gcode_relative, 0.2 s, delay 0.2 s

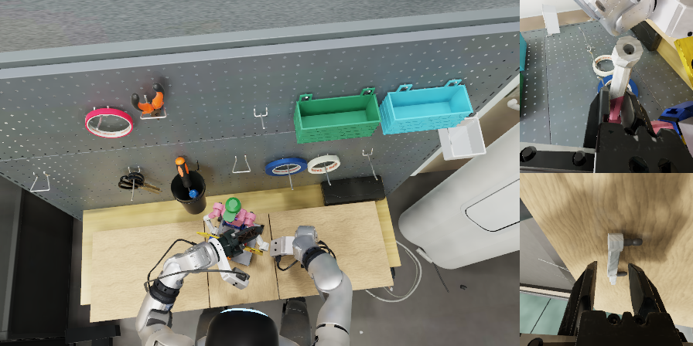R 264 -157 71, -21 -23 -95, 98 -4 -20, 33. L 297 7 285, 55 -78 -29, 8 40 -91, 15. Camera 75 -10 1257, 36 2 -93, 8 -100 1

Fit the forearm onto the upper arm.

T1 G91 G1 X-0.6 Y-0.2 Z-5.1 A0.1 B0.0 C0.1 S33.0
T2 G91 G1 X0.0 Y0.0 Z0.0 A0.0 B0.0 C0.0 S0.0
